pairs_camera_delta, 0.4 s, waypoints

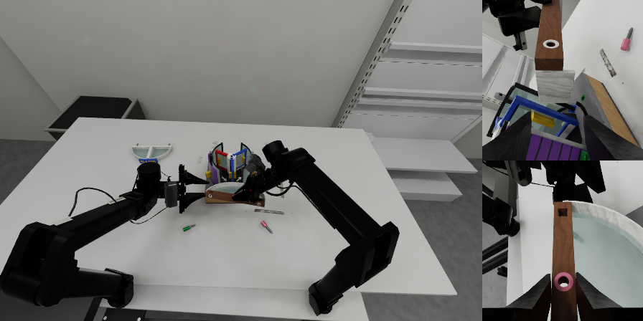R -16 114 621, -82 47 32, 20 -30 93, 20. L -127 97 680, 97 1 25, -8 95 30, 43. Camera 739, 3 -64 -77

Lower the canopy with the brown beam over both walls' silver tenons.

R: position x=-2 y=+3 z=-3 rotation rx=-2.0 ry=-1.2 rz=+0.2 grip=-20 | L: position x=+48 y=+0 z=+14 rotation rx=+0.4 ry=+0.7 rz=+0.1 grip=-1
